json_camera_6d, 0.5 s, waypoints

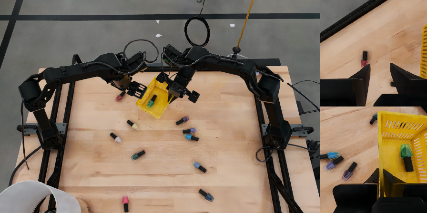R 41 -25 1024, -40 72 57, -85 -53 7, 2. L -136 -76 1039, 7 19 98, 87 47 -15, 32. Camera 1034, -1 -41 -91
{"right": {"position": [0.041, -0.025, 1.024], "rotation": [-0.348, 0.459, -0.817, -0.848, -0.526, 0.065], "gripper": 0.002}, "left": {"position": [-0.136, -0.076, 1.039], "rotation": [0.487, -0.863, 0.138, 0.871, 0.467, -0.154], "gripper": 0.032}}

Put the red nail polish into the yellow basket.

{"right": {"position": [0.041, -0.025, 1.024], "rotation": [-0.347, 0.459, -0.818, -0.848, -0.526, 0.064], "gripper": 0.000}, "left": {"position": [-0.189, -0.063, 1.087], "rotation": [0.497, -0.850, 0.172, 0.861, 0.460, -0.215], "gripper": 0.032}}
